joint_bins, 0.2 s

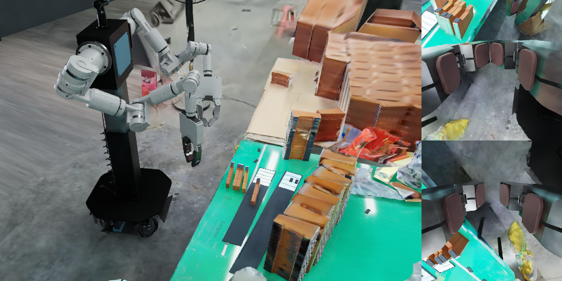R joints 143 -115 -79 -68 152 -118 -45, 488 -267 98, -1 -1 -100, -67 74 0, 36. L joints -125 -93 135 -95 -44 83 16, 544 -55 196, 10 -65 -75, -97 -22 7, 13. Torso joints 290. Base. Camera 787 -1810 1313, -11 82 -56, 99 13 0

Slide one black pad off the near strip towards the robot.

128 128 128 128 128 128 128 91 128 128 128 128 128 128 128 30 128 131 134 132
